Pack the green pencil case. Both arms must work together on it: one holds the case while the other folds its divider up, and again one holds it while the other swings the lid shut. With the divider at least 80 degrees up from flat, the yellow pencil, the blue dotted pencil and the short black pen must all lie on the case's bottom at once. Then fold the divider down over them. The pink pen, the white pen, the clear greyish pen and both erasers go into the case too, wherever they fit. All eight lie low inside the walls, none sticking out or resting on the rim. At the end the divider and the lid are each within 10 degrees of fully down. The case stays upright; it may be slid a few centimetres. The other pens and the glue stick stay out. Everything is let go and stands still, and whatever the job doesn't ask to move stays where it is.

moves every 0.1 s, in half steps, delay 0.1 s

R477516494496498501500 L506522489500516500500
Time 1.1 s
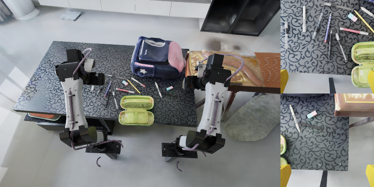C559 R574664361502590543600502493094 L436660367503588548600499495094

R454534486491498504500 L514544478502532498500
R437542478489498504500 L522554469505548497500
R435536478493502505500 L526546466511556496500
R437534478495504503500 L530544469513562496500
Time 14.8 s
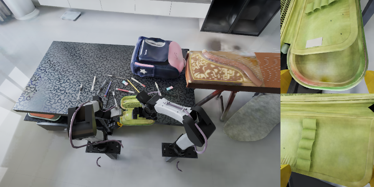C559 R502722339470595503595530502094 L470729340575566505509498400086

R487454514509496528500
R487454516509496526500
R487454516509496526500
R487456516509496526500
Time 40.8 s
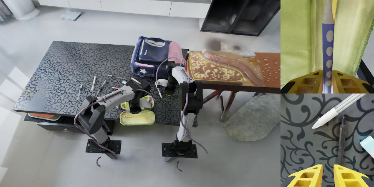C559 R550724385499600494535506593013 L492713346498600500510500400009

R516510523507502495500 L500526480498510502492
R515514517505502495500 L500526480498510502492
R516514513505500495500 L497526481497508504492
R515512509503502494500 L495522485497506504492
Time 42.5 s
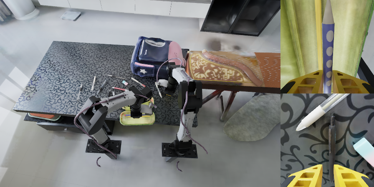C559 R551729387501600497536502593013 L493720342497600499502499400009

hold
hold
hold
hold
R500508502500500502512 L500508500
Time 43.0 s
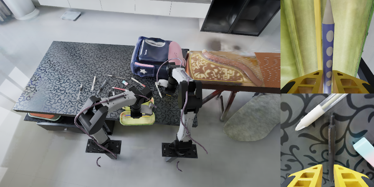C559 R552729388501600497536502593013 L493720342497600499502499400009

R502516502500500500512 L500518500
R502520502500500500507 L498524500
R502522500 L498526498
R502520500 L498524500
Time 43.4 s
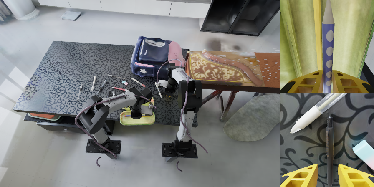C559 R552731388501600498536501593024 L493723342497600499502499400009

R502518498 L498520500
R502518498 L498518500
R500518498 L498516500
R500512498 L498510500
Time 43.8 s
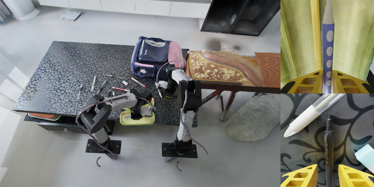C559 R552734388501600498537501593025 L493727342497600499502499400009

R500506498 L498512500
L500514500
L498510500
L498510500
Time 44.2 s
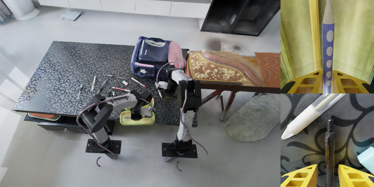C559 R552735388501600498537502593025 L493729342497600499502499400009

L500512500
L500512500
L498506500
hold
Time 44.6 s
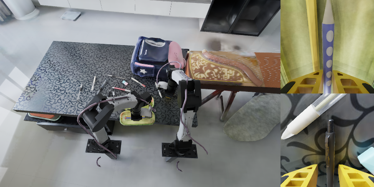C559 R552735388501600498536502593025 L493731342497600499502499400009

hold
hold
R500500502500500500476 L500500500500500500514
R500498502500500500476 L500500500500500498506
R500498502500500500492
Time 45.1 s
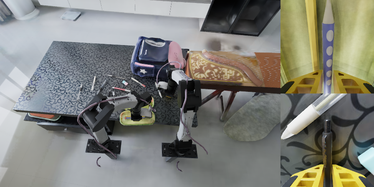C559 R552736388501600498536502593008 L493731342497600499502499400014

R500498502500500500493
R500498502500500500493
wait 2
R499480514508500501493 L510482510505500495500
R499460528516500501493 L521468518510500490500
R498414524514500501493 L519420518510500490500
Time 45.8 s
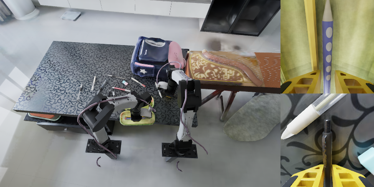C559 R552735388501600498536502593008 L493731341497600499502499400015

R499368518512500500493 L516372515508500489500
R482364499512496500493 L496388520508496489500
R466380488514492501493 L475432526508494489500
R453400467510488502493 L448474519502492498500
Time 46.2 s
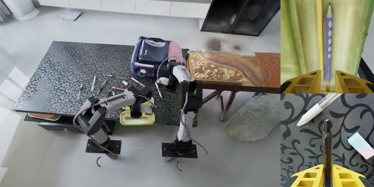C559 R552722388501600497536502593008 L493718342499600501503501400015

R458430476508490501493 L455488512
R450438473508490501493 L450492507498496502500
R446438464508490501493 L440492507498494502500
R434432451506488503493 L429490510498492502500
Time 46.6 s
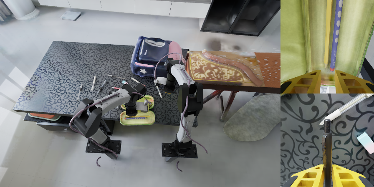C559 R546715383502600495530504595008 L485717345498600500508500400015

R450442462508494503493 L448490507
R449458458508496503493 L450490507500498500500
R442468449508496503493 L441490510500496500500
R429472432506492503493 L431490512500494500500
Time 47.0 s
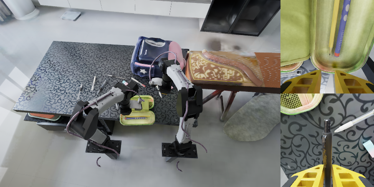C559 R538709377502600496524503597008 L476717347497600499513499401015

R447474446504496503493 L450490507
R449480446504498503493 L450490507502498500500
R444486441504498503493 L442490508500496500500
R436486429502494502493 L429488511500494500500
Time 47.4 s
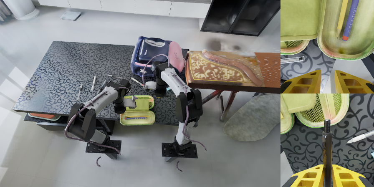C559 R529707369503600497518503598008 L467716349498600498518499402015

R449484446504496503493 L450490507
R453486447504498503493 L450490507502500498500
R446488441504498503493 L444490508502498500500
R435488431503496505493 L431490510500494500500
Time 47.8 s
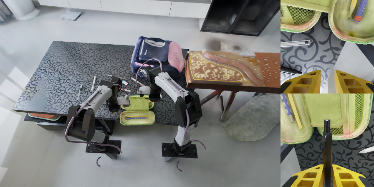C559 R520707361504600496513503599008 L458715351498600498522499402015

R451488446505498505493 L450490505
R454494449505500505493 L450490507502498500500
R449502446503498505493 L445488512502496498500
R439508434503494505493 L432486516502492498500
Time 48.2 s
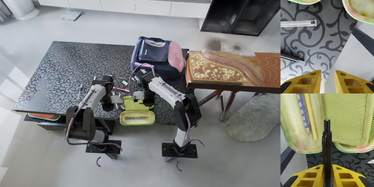C559 R511708354504600497508502600008 L449715352498600498527498404015

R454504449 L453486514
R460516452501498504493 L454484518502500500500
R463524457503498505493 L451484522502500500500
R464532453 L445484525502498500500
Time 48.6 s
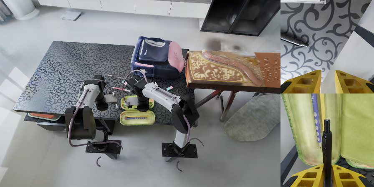C559 R503711347504600498503501600008 L440715353498600498531498405015

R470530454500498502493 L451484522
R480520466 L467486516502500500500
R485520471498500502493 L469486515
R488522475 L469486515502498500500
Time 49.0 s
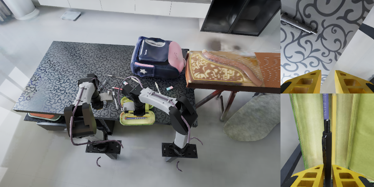C559 R498715342502600500500500600008 L433714355499600498533498406015

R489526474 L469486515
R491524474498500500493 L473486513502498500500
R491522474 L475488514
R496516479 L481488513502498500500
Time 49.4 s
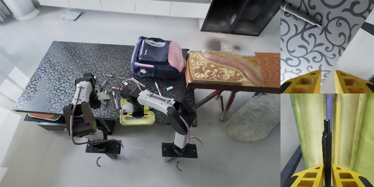C559 R496718341502600500499500600008 L430714356499600498535498406015

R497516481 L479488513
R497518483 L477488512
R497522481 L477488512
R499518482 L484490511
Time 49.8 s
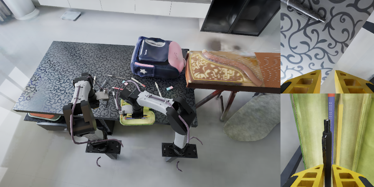C559 R495720340502600500499500600008 L427714356499600498536498407015

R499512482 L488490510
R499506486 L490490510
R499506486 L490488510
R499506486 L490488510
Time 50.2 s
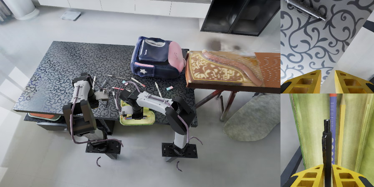C559 R495721340502600500499500600008 L427714356499600498535498406015

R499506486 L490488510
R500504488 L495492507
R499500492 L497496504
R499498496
